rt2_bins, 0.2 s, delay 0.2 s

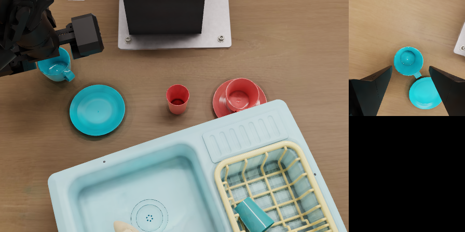R 155 -195 68, -17 -2 -98, -25 97 2, 66. Camera 539 11 787, -36 1 -93, 2 100 0

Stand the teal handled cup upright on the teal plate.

0 127 127 125 128 128 128 55
